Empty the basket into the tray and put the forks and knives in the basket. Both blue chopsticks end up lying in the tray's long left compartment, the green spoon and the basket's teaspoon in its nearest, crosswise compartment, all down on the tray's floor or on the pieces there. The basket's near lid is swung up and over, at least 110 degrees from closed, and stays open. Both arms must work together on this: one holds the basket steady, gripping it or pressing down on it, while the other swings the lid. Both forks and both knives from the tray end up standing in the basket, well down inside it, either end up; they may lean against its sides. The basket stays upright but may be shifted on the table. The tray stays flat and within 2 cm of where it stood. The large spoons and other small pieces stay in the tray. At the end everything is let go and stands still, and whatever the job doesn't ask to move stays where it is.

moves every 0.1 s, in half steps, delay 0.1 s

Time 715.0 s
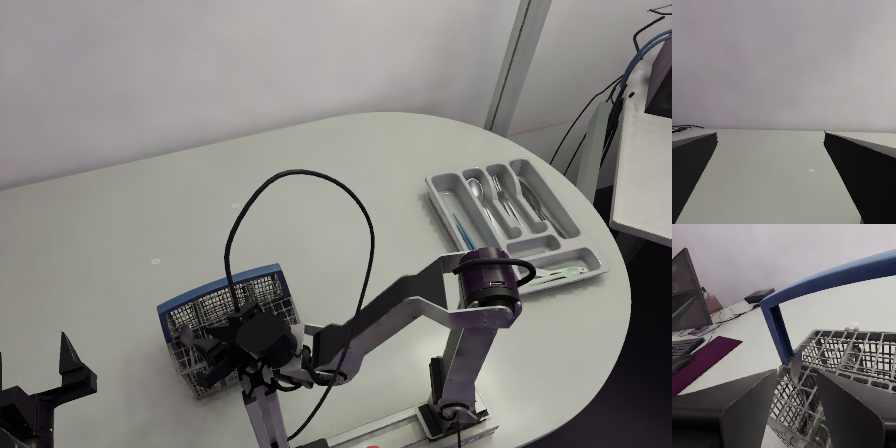C548 R439675349416536540552534579033 L385656333465499594594498535089

R496500499
R497498497
R497496497
R497496497
hold
hold
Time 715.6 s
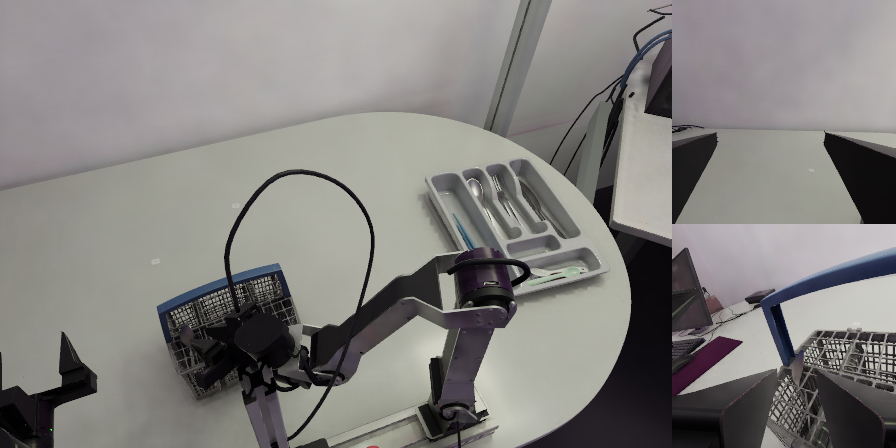C548 R439675349415536540551534579033 L385656333465499594594498535089

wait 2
R488506504501498498500
R475512510
R468518516
R468518516
R468516516
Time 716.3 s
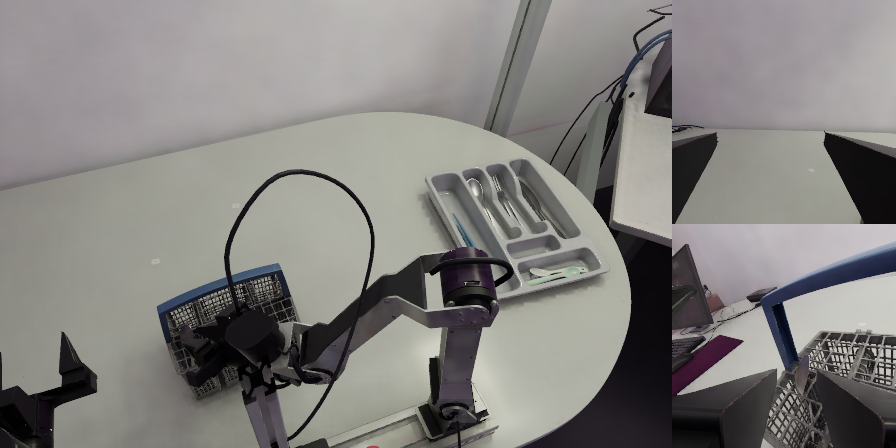C548 R434677350415536539550533580033 L385656333465499594594498535089

R469514514
R481510510
R493506506
R499502504500498500468
R499500502500498500468
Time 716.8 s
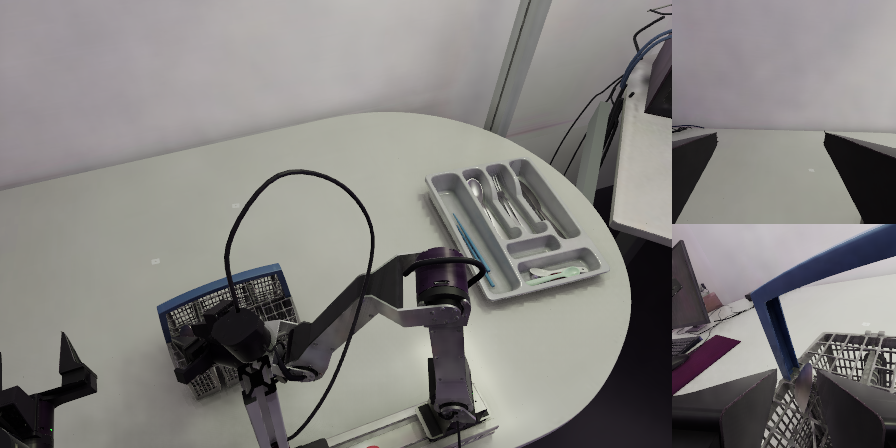C548 R430678352415536538550533580019 L385656333465499594594498535089

R501500503500500500481
hold
hold
hold
R499486497503506499496
R496470494507512498496
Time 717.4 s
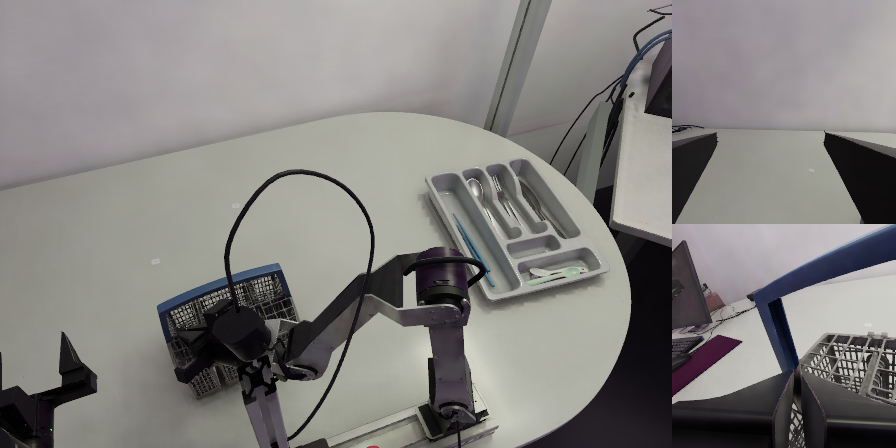C548 R430678352415537539551533580005 L385656333465499594594498535089

R491446484508510501496
R486426474507504505496
R486414469508500507496
R486412469508498507496
R486412469508498507496
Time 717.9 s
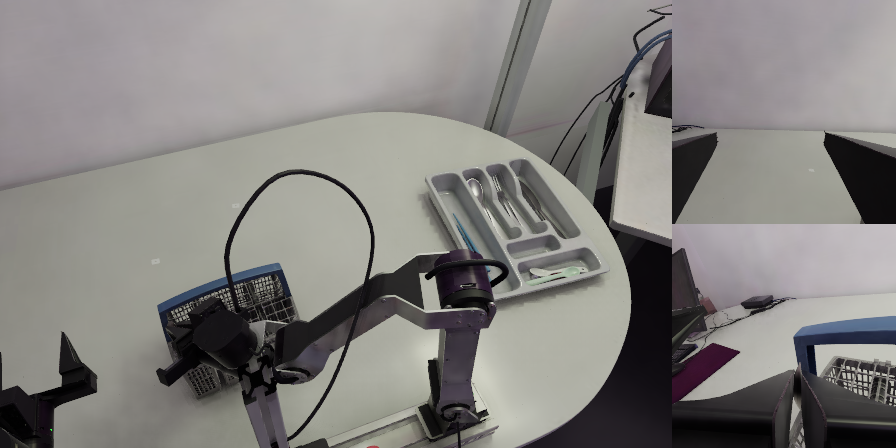C548 R428665347418534546555527579005 L385656333465499594594498535089

R487412467506500507496
R488424470505500508496
R488434474503498508496
R493462485
R497478490
